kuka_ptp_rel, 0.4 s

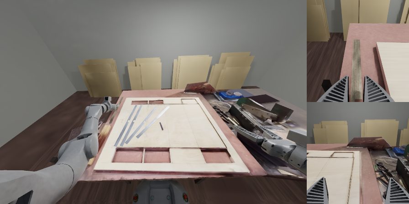R joints -114 -7 55 -140 42 -20 27, 355 -487 201, 94 0 -35, -1 -100 -2, 119. L joints 21 16 -15 -59 8 34 -25, 796 443 33, 82 0 -57, 0 -100 0, 29. Base. Camera 67 26 632, 79 1 -62, -1 -100 -3

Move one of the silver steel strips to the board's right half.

R: GRIP(119.1)
L: PTP_REL {A1 8.16, A2 -0.67, A3 0.00, A4 -18.71, A5 0.00, A6 9.83, A7 -3.49}
L: GRIP(29.6)
